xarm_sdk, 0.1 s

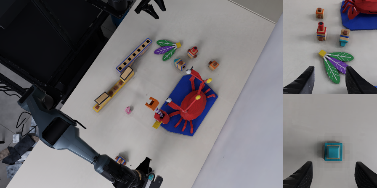R 555 -322 75, 35 4 -94, 10 -100 0, 53. L 232 279 204, 77 -7 -63, -10 -99 -1, 43. Camera 453 -195 964, -12 18 -98, 84 55 0
right.set_servo_cartesian([555.2, -321.9, 75.4, -179.9, -20.5, 5.6])
right.set_gripper_position(450)
left.set_servo_cartesian([232.1, 279.3, 203.6, -179.4, -50.6, -6.4])
left.set_gripper_position(363)

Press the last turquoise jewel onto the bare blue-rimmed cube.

right.set_servo_cartesian([557.8, -321.1, 61.8, -179.7, -19.7, 5.6])
right.set_gripper_position(443)
left.set_servo_cartesian([232.0, 279.3, 203.4, -179.4, -50.6, -6.3])
left.set_gripper_position(374)
